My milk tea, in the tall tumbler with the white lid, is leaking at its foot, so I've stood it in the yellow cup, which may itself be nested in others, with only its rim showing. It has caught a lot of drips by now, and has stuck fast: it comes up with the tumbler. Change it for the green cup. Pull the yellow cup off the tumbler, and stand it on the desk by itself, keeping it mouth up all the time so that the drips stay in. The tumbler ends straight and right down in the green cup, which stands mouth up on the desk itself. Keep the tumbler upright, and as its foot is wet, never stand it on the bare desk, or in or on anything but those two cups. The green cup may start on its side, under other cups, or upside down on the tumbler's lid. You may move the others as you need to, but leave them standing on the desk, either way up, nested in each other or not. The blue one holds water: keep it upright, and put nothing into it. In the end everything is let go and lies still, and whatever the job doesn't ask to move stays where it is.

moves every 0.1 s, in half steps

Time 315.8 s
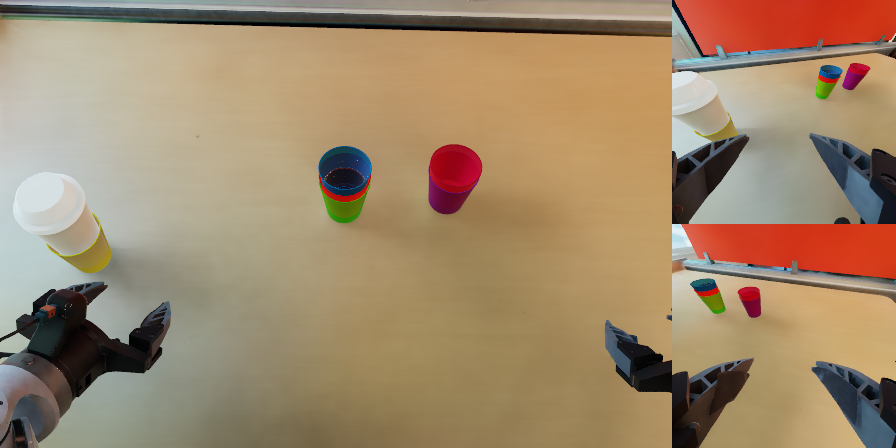C561 R589670312482560578598500522080e574654192 L436667319524558578595501470079e440654196

L517504513504504498500
L531506524508508496500
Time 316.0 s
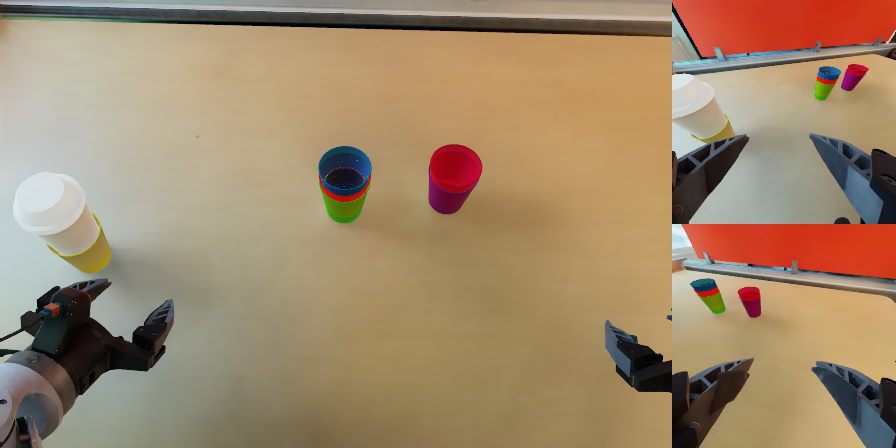C561 R589670312482560578598500522080e574654192 L438667321526556578595501468079e440654197

L546512536510510493500
L554514541512512491500
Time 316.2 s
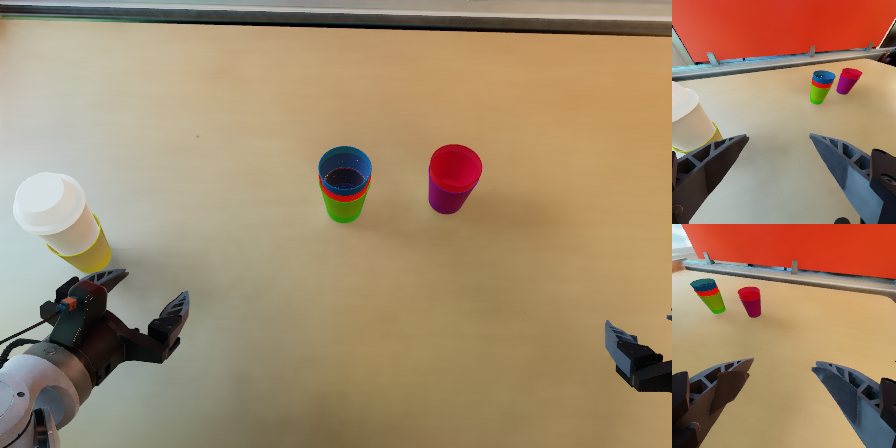C561 R589670312482560578598500522080e574654192 L443668325531552580593500464079e442656199

L556514541510512491500
L556514541510512491500
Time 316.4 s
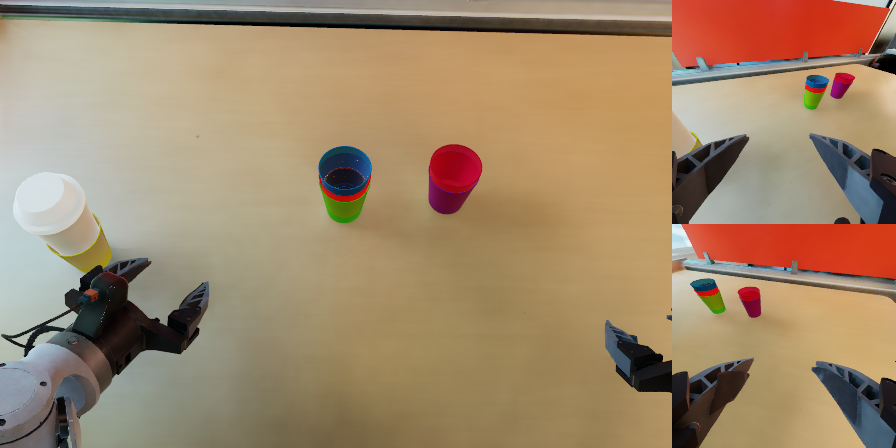C561 R589670312482560578598500522080e574654192 L449669329536548580592499460079e443657202

L559512545512512491500
L556514543512512491500
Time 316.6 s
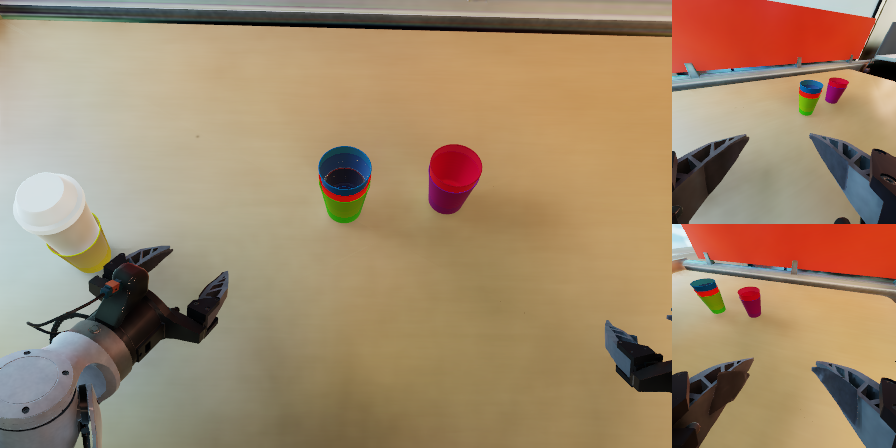C561 R589670312482560578598500522080e574654192 L454670333540544580590499456079e444658205

L558514543512512493500
L559514545512512493500
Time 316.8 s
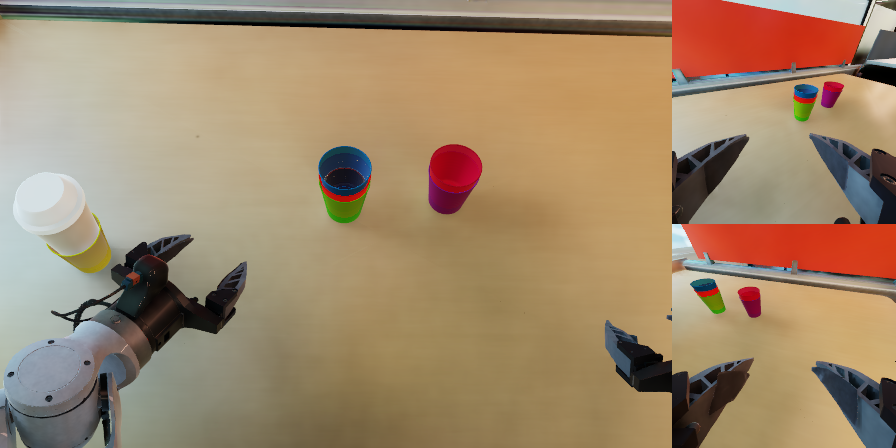C561 R589670312482560578598500522080e574654192 L460672338545539580588499452079e445660208

L558514543512514491500
L556514543512514491500
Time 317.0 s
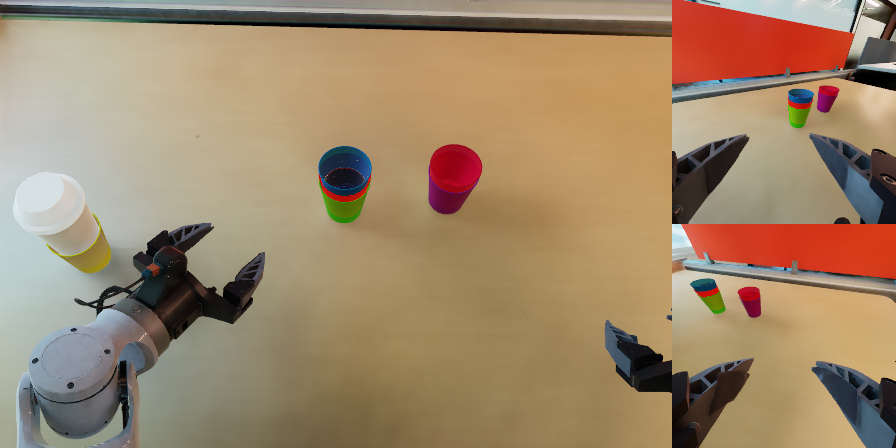C561 R589670312482560578598500522080e574654192 L464672341548535580586499449079e446660211

L559514545512512491500
L560512543512512491500
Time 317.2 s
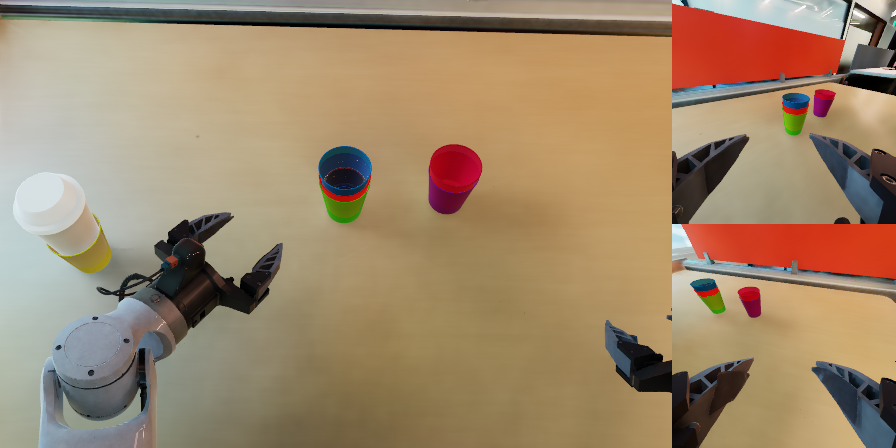C561 R589670312482560578598500522080e574654192 L472674347554529579583499444079e447662217

L558514543510512491500
L554512541510512491500
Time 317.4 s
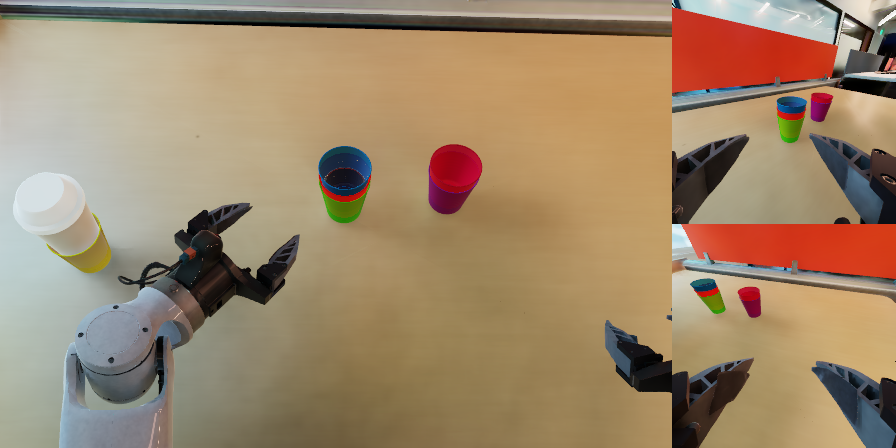C561 R589670312482560578598500522080e574654192 L476675350557525578581499441079e448662220

L548510533510512493500
L537508526506508496500
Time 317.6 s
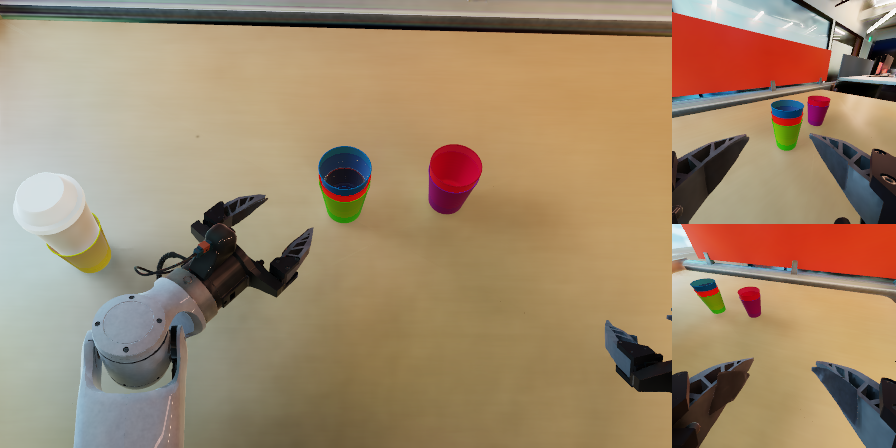C561 R589670312482560578598500522080e574654192 L481676354561521576578500437079e449663225

L521504515
L519502513504504496500
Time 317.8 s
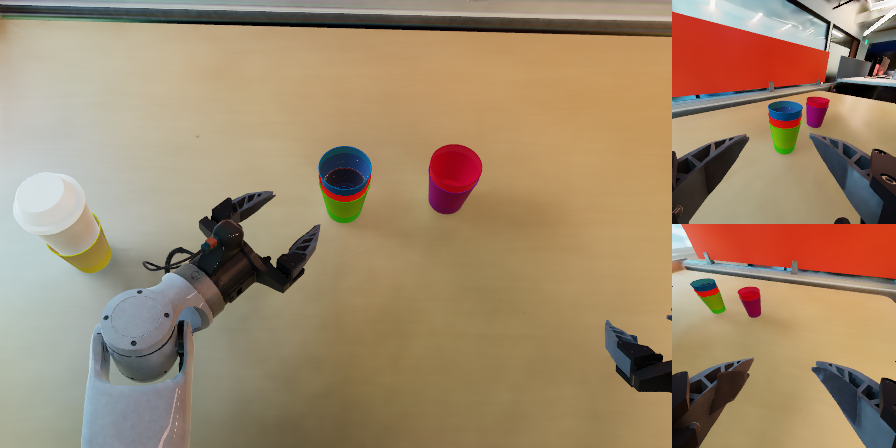C561 R589670312482560578598500522080e574654192 L483676355563519576577500436079e450663227

L519504515506504496500
L521506513504504498500
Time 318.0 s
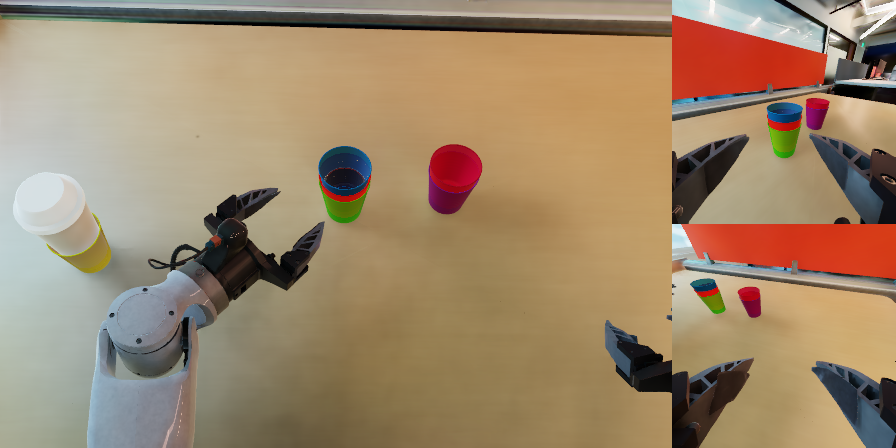C561 R589670312482560578598500522080e574654192 L485677357564517575576500435079e450663228

L519504511502504498500
L515502509
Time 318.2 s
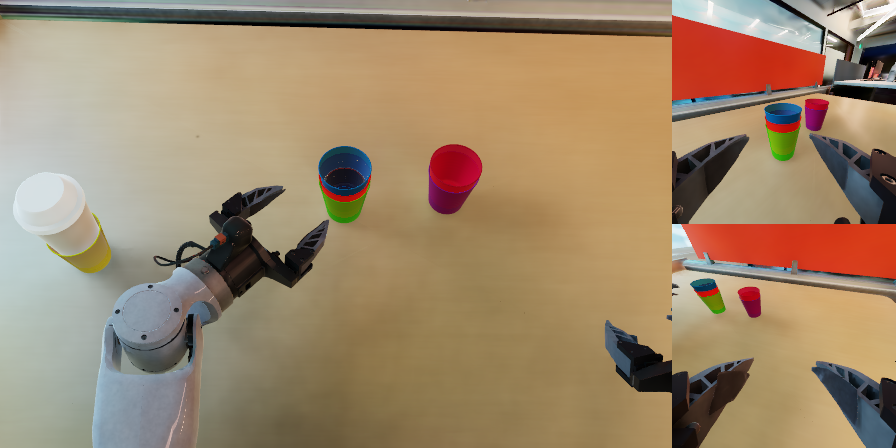C561 R589670312482560578598500522080e574654192 L486677358565516575576500435079e451663230

L512502507502504498500
L510500507
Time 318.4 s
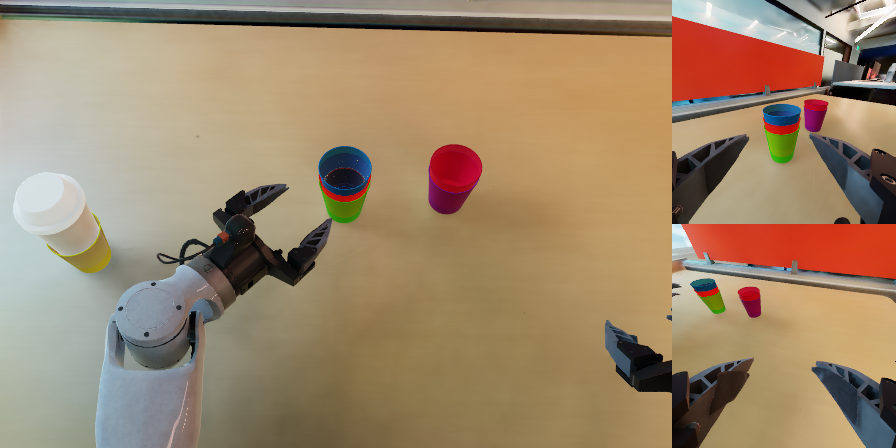C561 R589670312482560578598500522080e574654192 L487677358565515574575500434079e451663231

L510502507
L510500507502502498500
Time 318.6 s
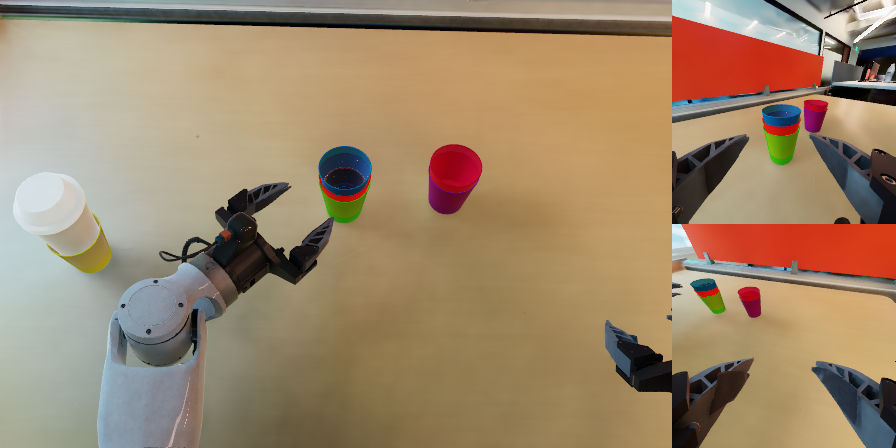C561 R589670312482560578598500522080e574654192 L488678359566515574574500433079e451663232

L510502505
L506502504
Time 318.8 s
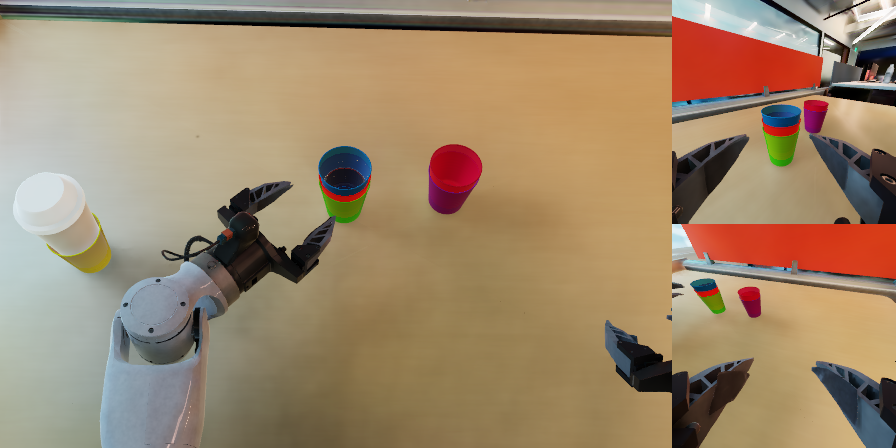C561 R589670312482560578598500522080e574654192 L489678360566514574574500433079e451663232

L504500502
hold
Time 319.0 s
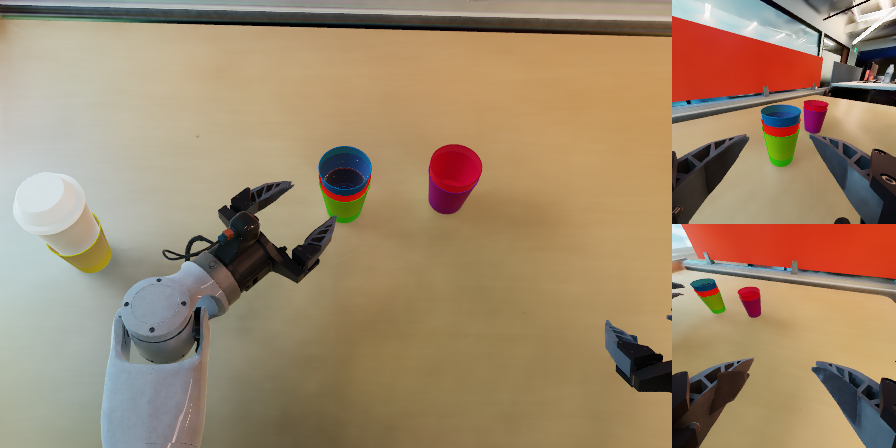C561 R589670312482560578598500522080e574654192 L489678360566514573574500433079e451663233

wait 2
L515500511
L527502523
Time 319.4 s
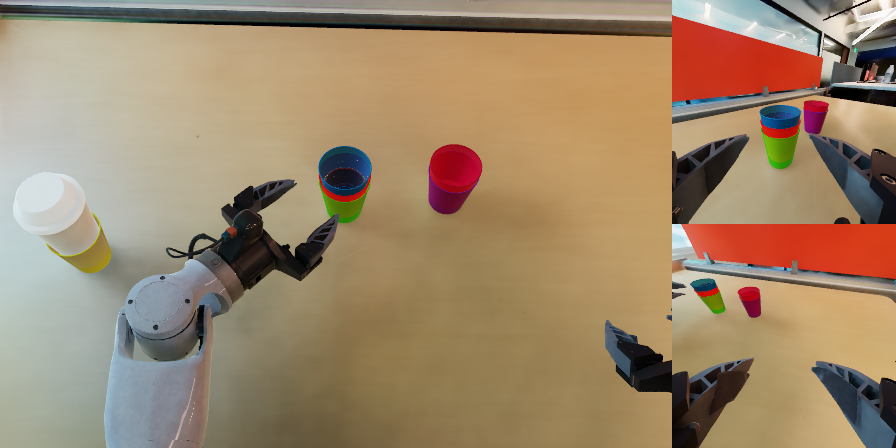C561 R589670312482560578598500522080e574654192 L491678361566514573574500433079e452663234

L538506536
L540508540
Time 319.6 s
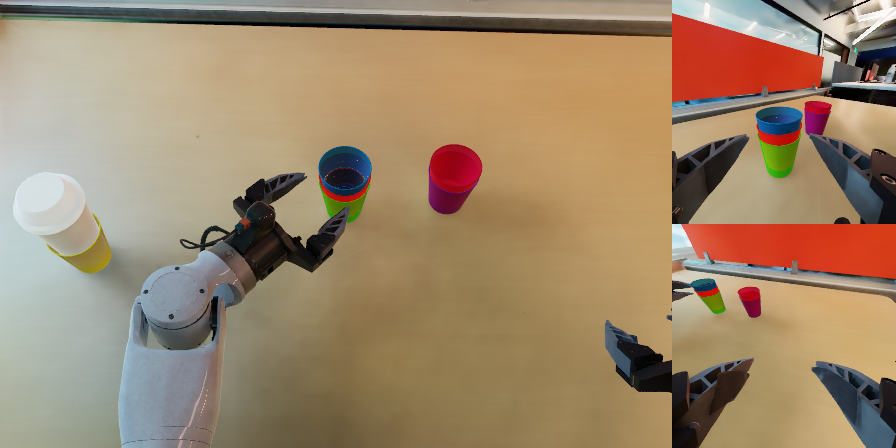C561 R589670312482560578598500522080e574654192 L494679365566514573574500433079e454662238

L536506536
L528504529
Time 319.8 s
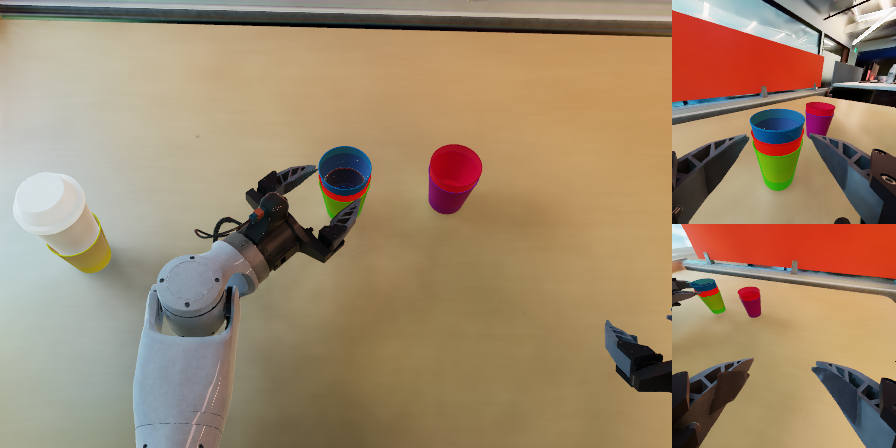C561 R589670312482560578598500522080e574654192 L497679368567514573574500433079e455662241

L521504525
L517504519
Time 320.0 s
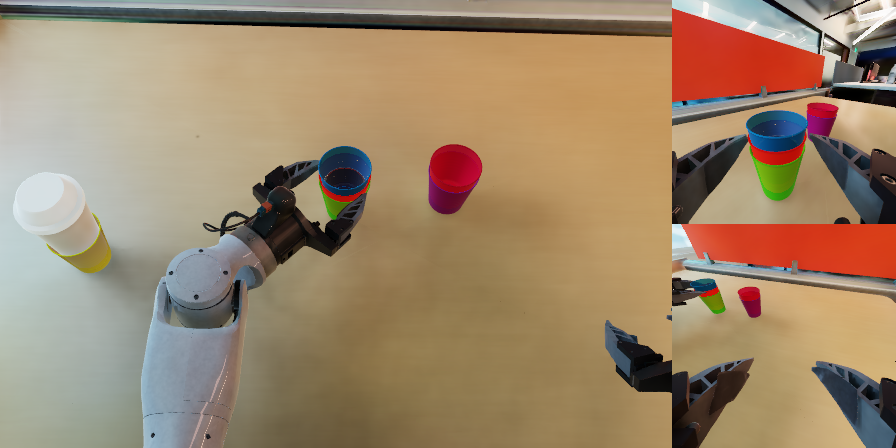C561 R589670312482560578598500522080e574654192 L500680371567514573574500433079e456661244

L513502515
L511502513
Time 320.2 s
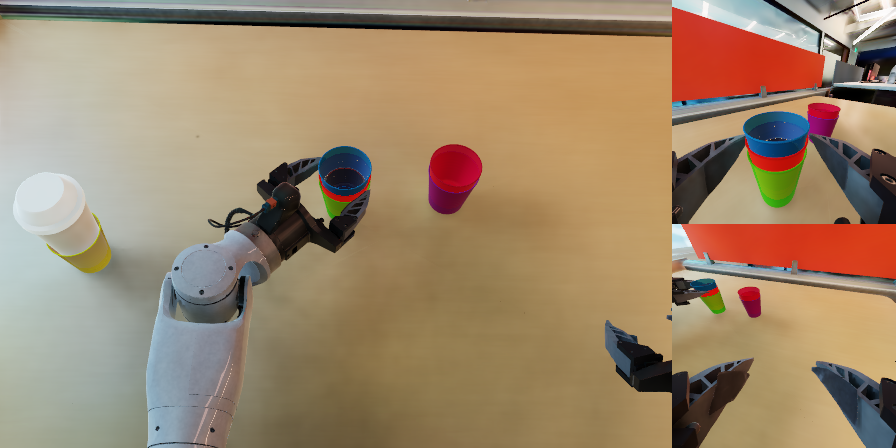C561 R589670312482560578598500522080e574654192 L501680372567514573574499433079e457661245

L509502512
L508502508
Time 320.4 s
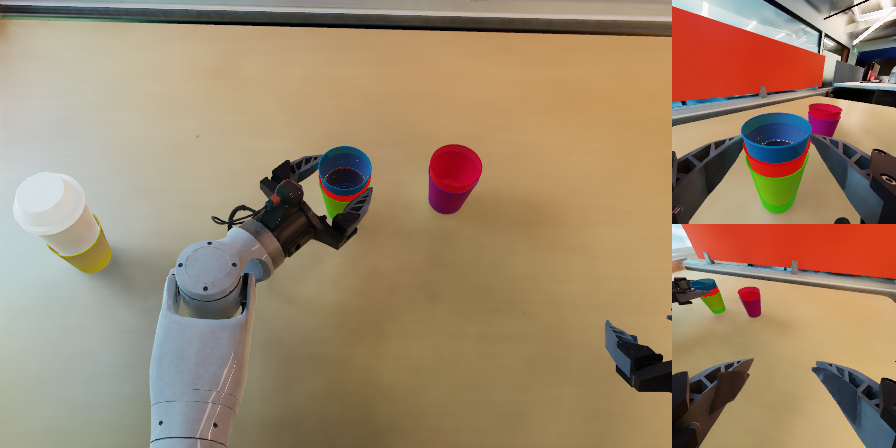C561 R589670312482560578598500522080e574654192 L502680373567514573574500433079e458660246

L506502508
L506502508
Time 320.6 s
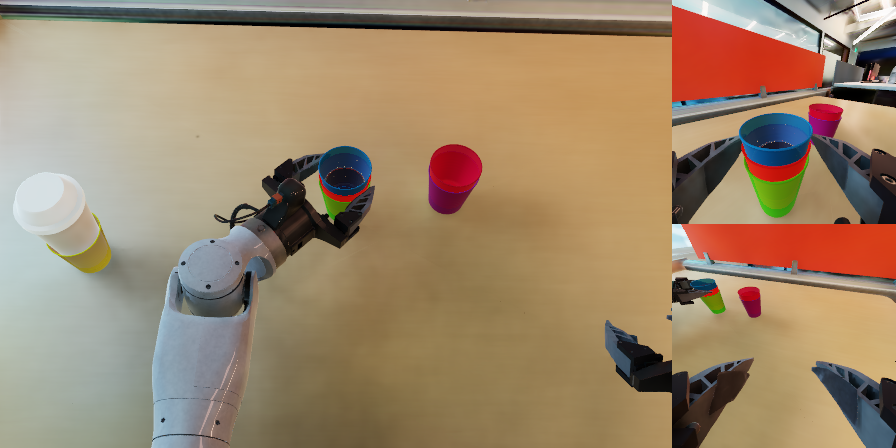C561 R589670312482560578598500522080e574654192 L503680374567514573574499433079e458660247

L506502508
L506502506
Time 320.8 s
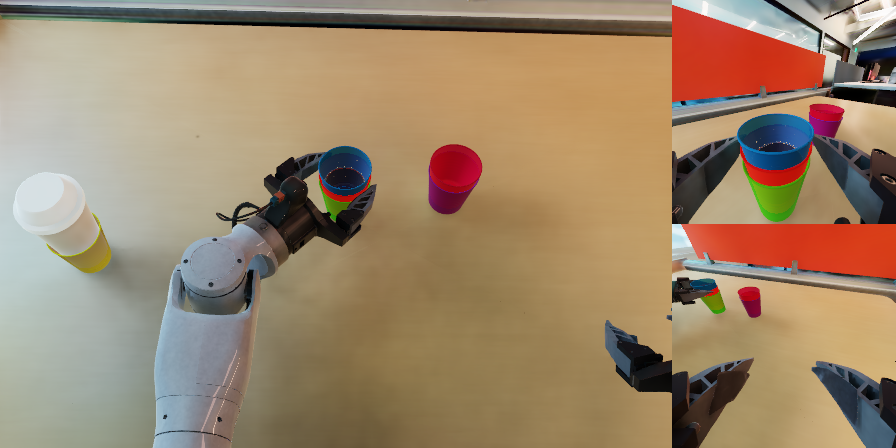C561 R589670312482560578598500522080e574654192 L503680374567514573574499433079e458660248

L502502504
hold
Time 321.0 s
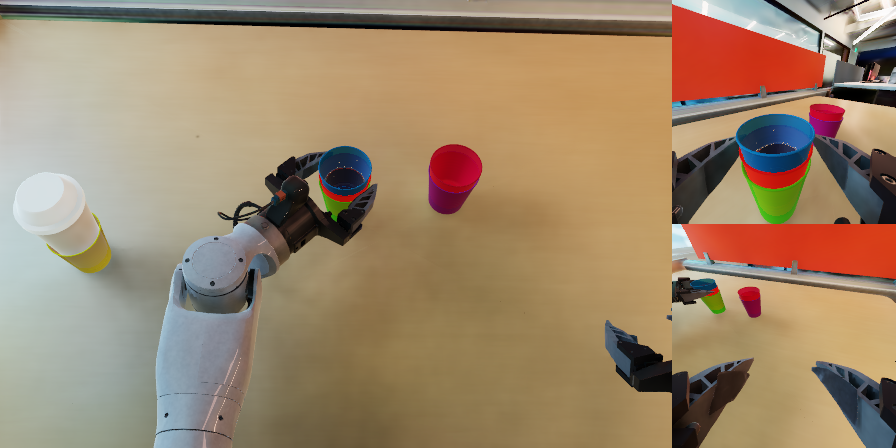C561 R589670312482560578598500522080e574654192 L504680375567514573574499433079e458660248

hold
hold
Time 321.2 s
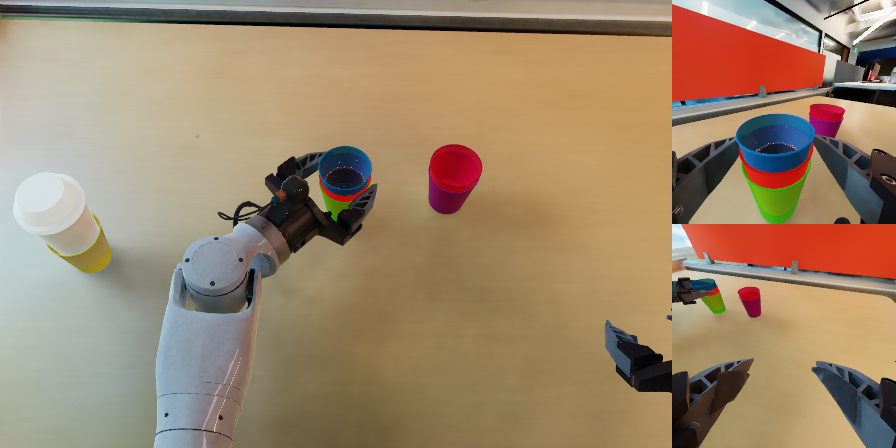C561 R589670312482560578598500522080e574654192 L504681375567514573574499433079e458660248

L500500500502500502460
L500500500502500500460
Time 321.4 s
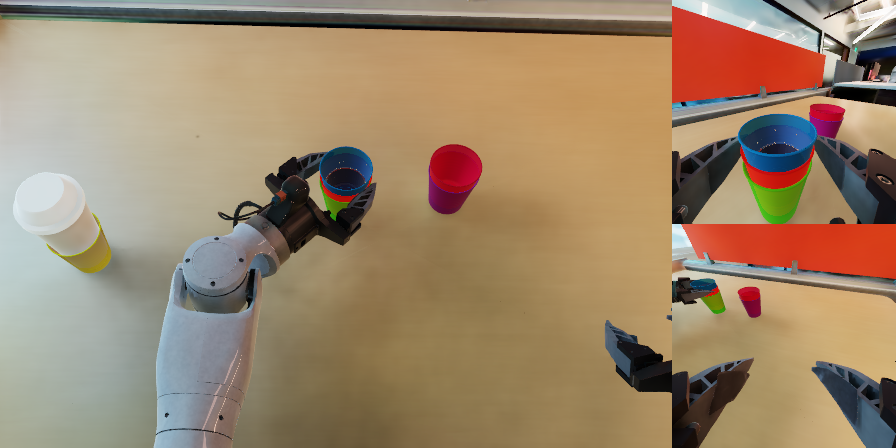C561 R589670312482560578598500522080e574654192 L504680375567514573574500433075e458660248

L500500500500500500460
L500500500500500500460
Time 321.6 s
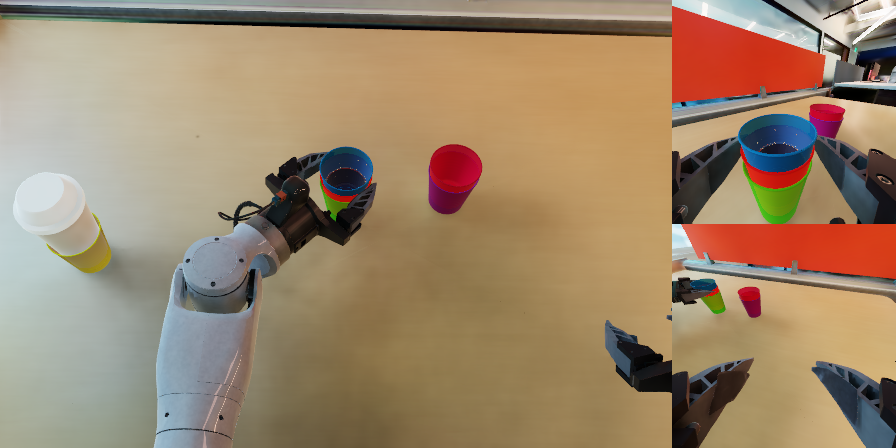C561 R589670312482560578598500522080e574654192 L504680375567514573574500433075e458660248

L500500500500500500460
L500494500
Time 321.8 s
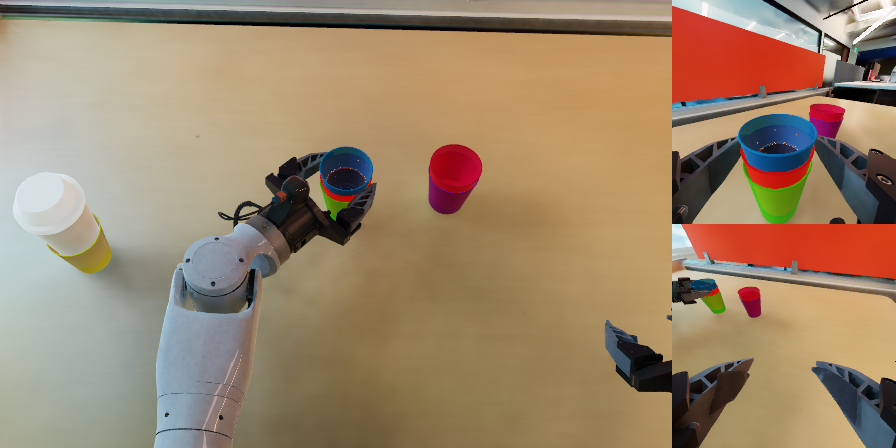C561 R589670312482560578598500522080e574654192 L504680375567514573574500433075e458660248

L500486500
L500470500
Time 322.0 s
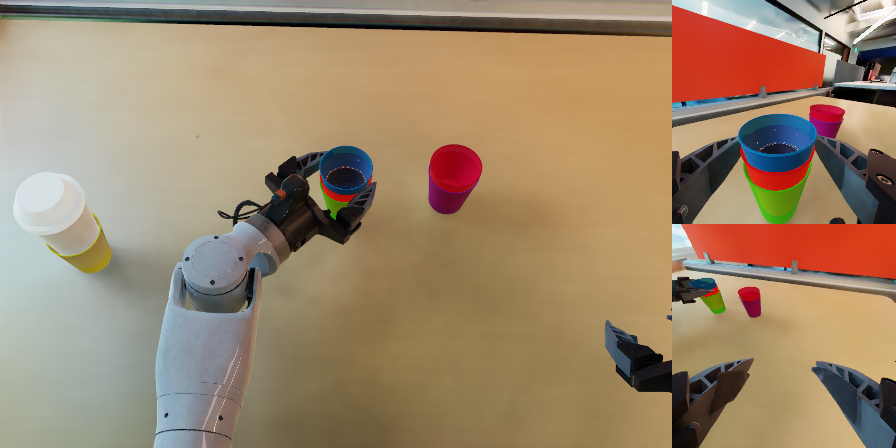C561 R589670312482560578598500522080e574654192 L504679375566514573574500433075e458660248

L500460500
L500446500
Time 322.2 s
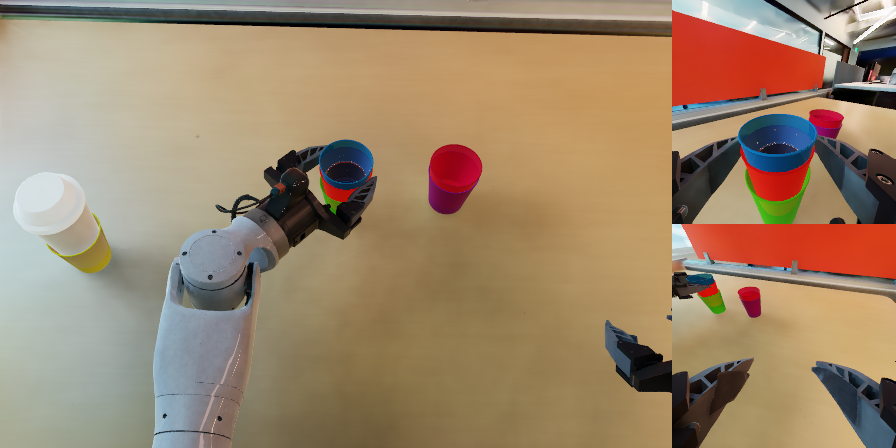C561 R589670312482560578598500522080e574654192 L504675375566514573574500433075e458660247

L500438500
L498424502
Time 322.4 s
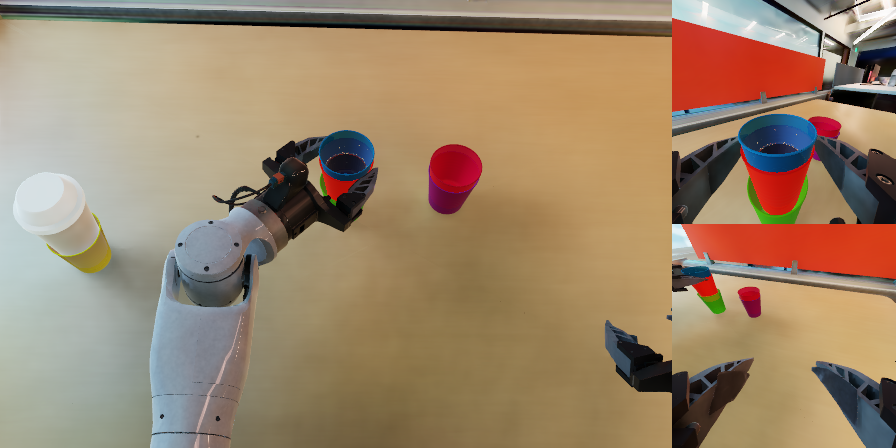C561 R589670312482560578598500522080e574654192 L504669375567515573574499433075e458660247

L496416502
L466438510504492500490
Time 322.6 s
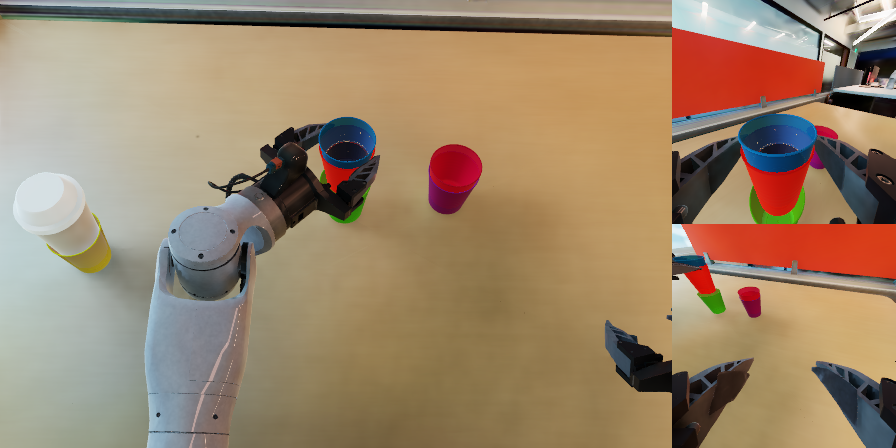C561 R589670312482560578598500522080e574654192 L503662375566514574574499433075e458660247

L437464520504484500490
L441488517500484500490
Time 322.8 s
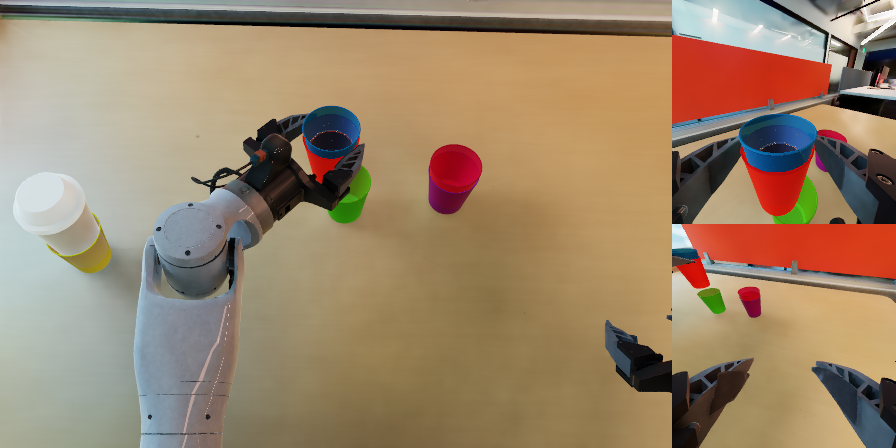C561 R589670312482560578598500522080e574654192 L497660377562514577578500437075e458660247

L443502515500486500490
L437516516500484500490
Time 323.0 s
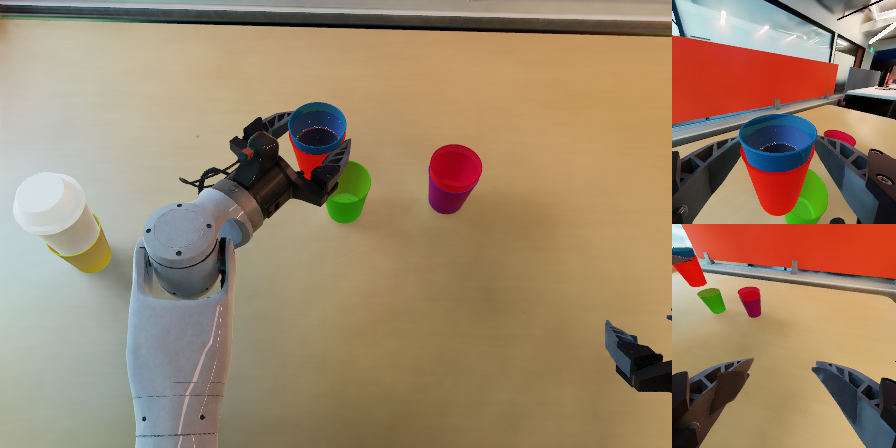C561 R589670312482560578598500522080e574654192 L491660378558514580581500441075e457660247

L431522518500482500490
L435522518500482500490
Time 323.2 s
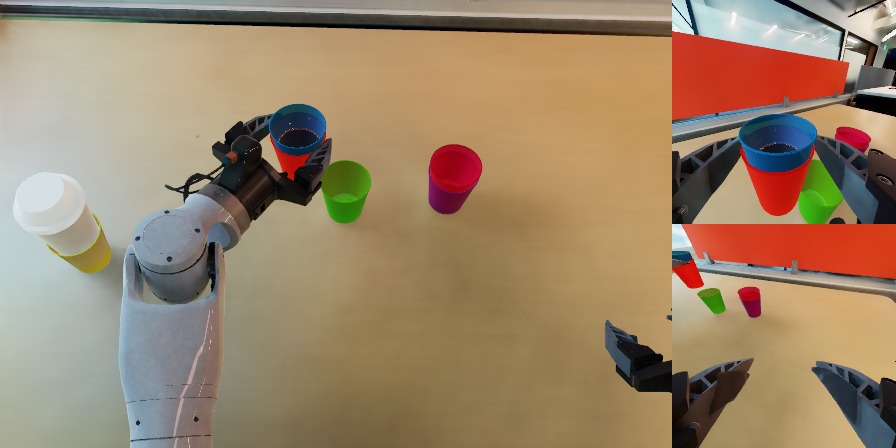C561 R589670312482560578598500522080e574654192 L485663380553514584585500447075e457660246

L431522518502482500490
L433524518502484500490
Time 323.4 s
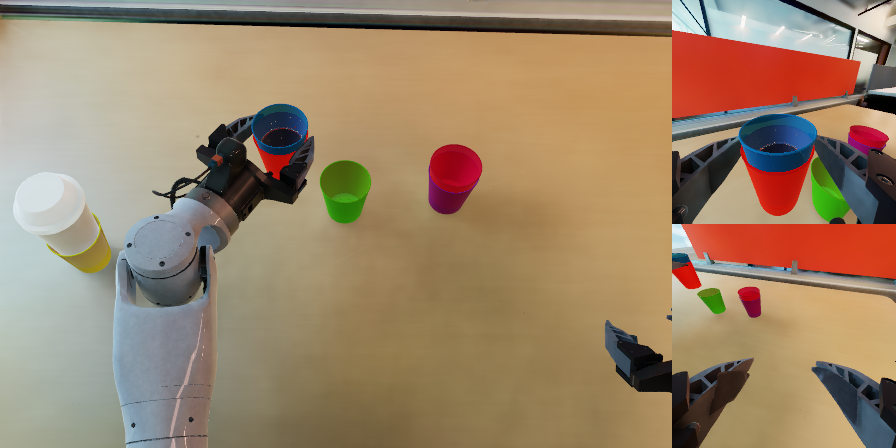C561 R589670312482560578598500522080e574654192 L480664382549514586587500451075e456660246

L433526518500482500490
L431522518500482500490
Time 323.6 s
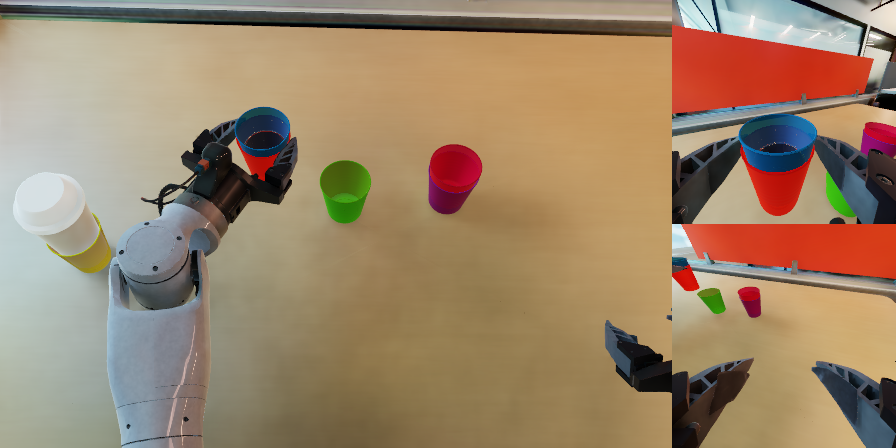C561 R589670312482560578598500522080e574654192 L472668384542514590590500457075e456660246

L433518518500484500490
L439528517500484500490
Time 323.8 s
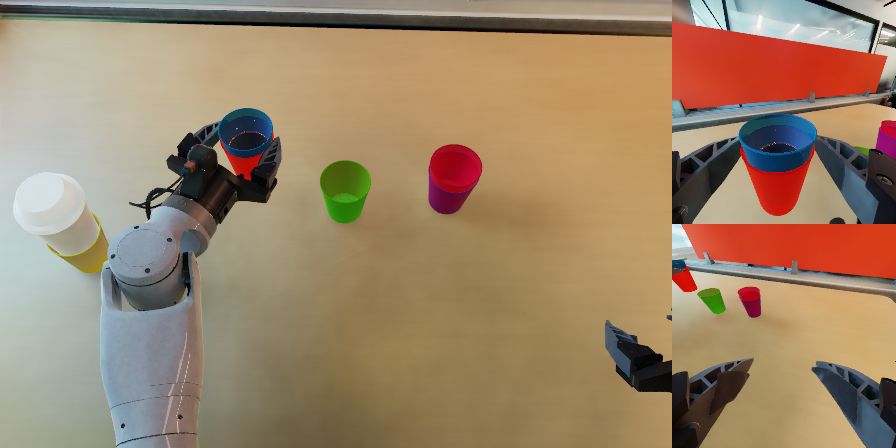C561 R589670312482560578598500522080e574654192 L465671385537514592593500463075e455660247

L451534515502486500490
L461536510500490500490
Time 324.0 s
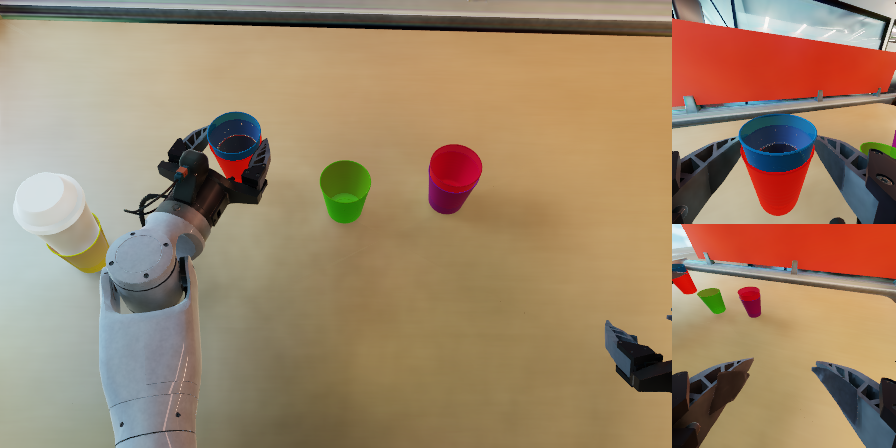C561 R589670312482560578598500522080e574654192 L461675386533514593594500467075e455660247

L466528510500492500490
L478522507
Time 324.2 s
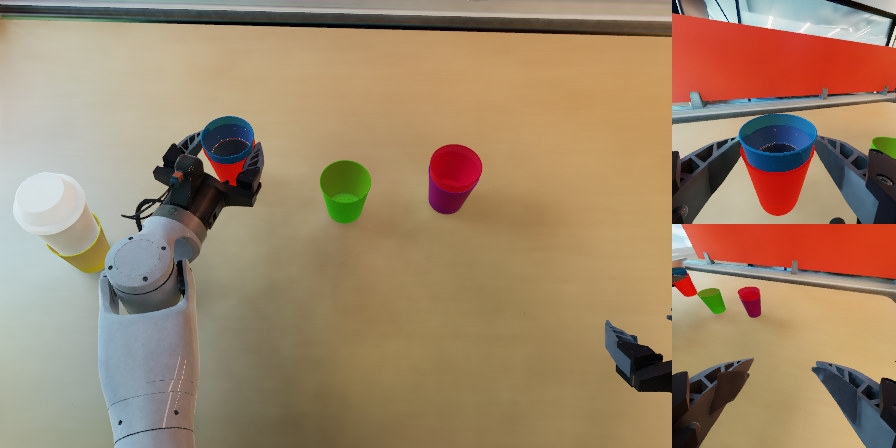C561 R589670312482560578598500522080e574654192 L459678387531514594595500469075e455660248

L490520503
L492518502
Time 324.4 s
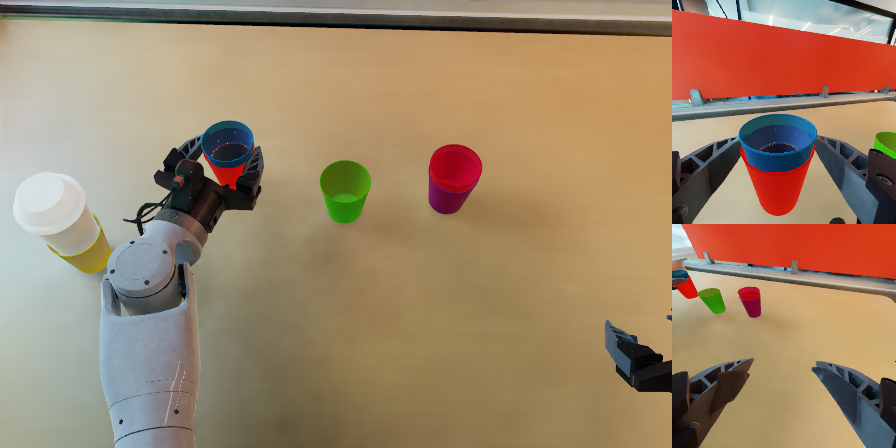C561 R589670312482560578598500522080e574654192 L458680387531514594595500469075e455660248

L492512502
L494508502
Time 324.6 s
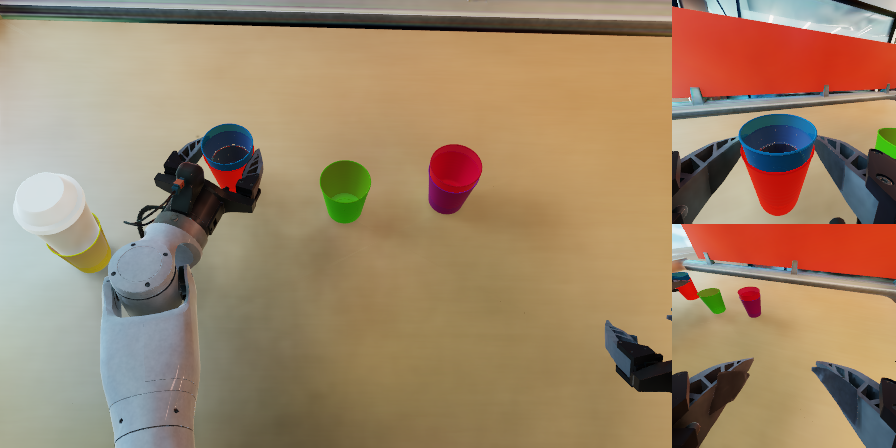C561 R589670312482560578598500522080e574654192 L458682387531514594595500469075e454660249

L494506502
L494506502
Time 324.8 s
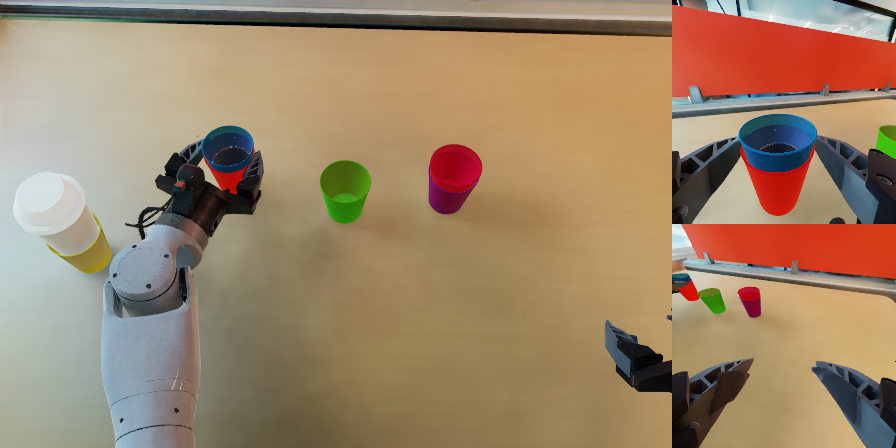C561 R589670312482560578598500522080e574654192 L458683387531514594595500469075e454660249

L492504502
L492504502
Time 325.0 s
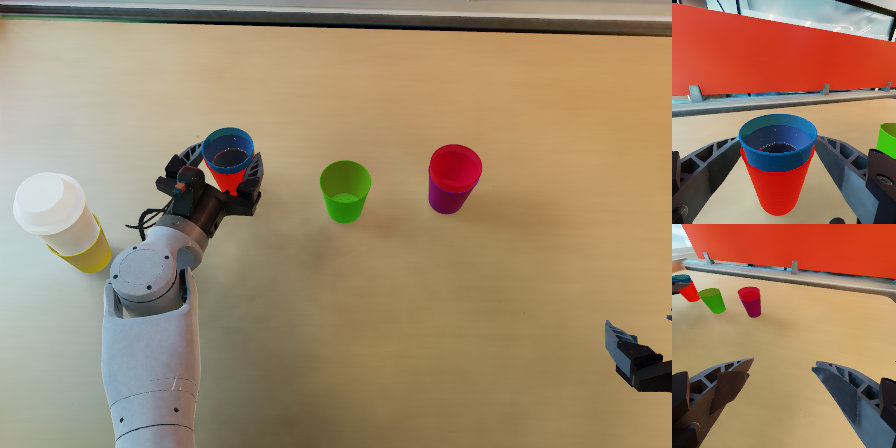C561 R589670312482560578598500522080e574654192 L458684387531514594595500469075e454659249

L494502502
L496500502
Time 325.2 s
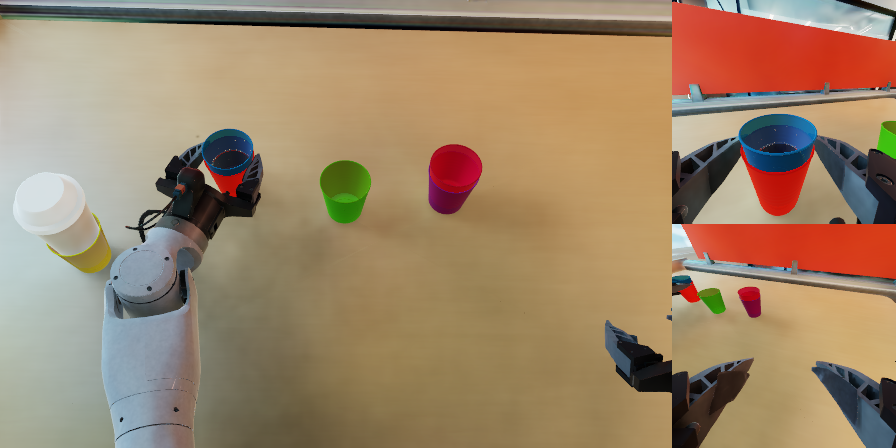C561 R589670312482560578598500522080e574654192 L458685387531514594595500469075e454659249

L496496502
L496494502
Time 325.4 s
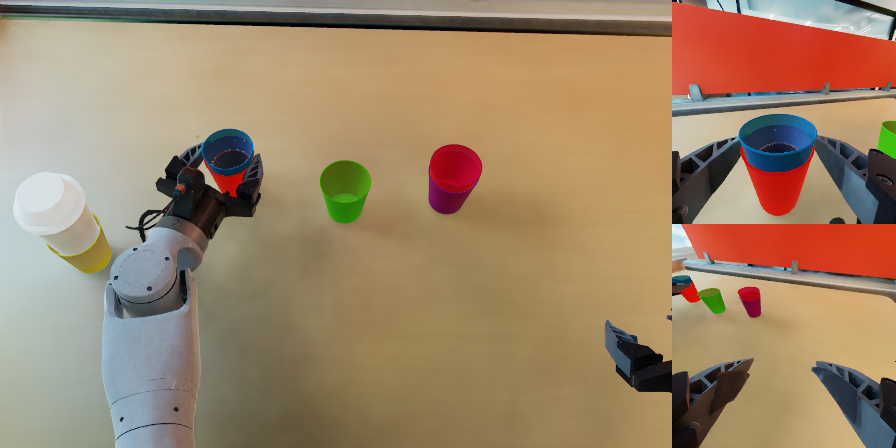C561 R589670312482560578598500522080e574654192 L458685387531514594595500469075e454659249

L496494502
L496496502
L496496502
L496496502
L496496500
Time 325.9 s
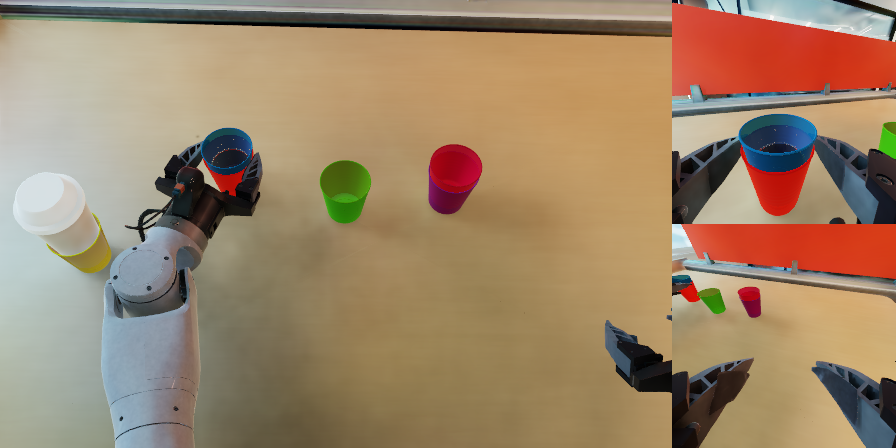C561 R589670312482560578598500522080e574654192 L457684388530514594595500469075e454659250

hold
hold
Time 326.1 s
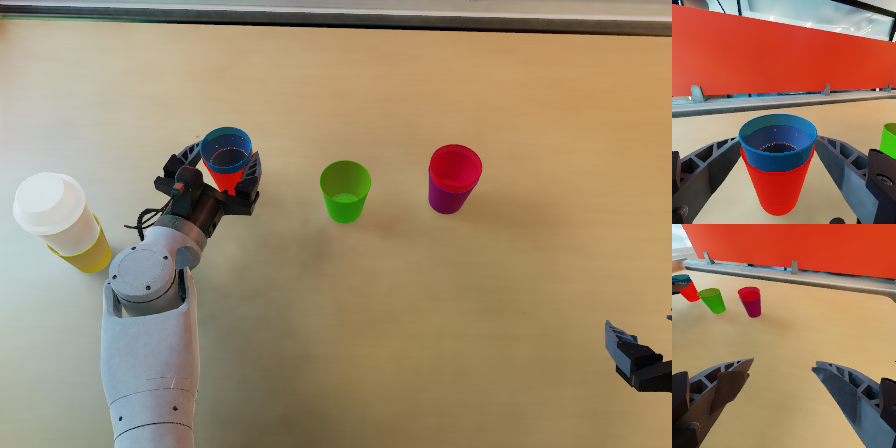C561 R589670312482560578598500522080e574654192 L457684388530514594595500469075e454659250

hold
hold
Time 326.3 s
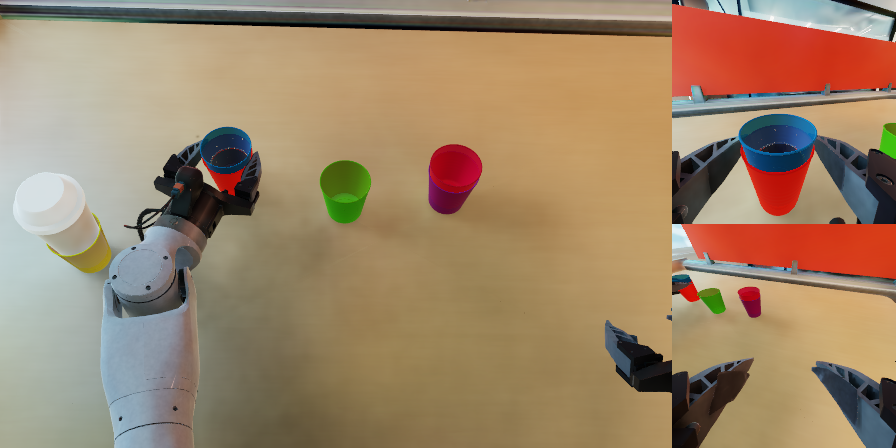C561 R589670312482560578598500522080e574654192 L457684388530514594595500469075e454659250

L500500500500498500514
L500500500500498500505
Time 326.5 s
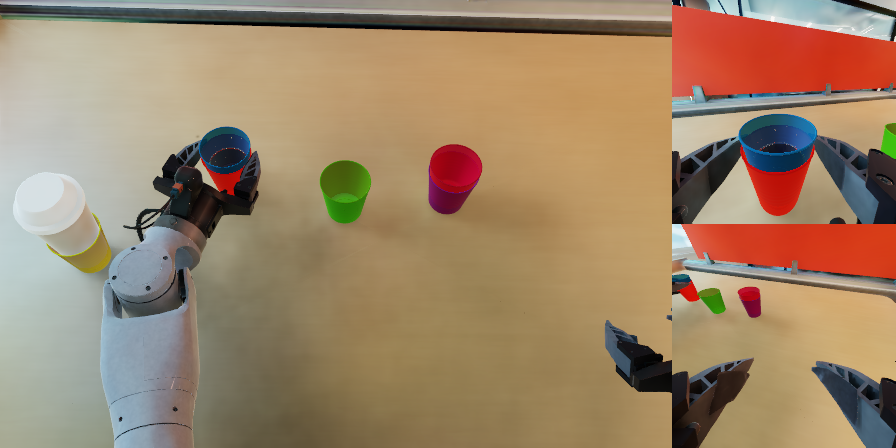C561 R589670312482560578598500522080e574654192 L457684388530514595595500470076e454659249

hold
L502504500
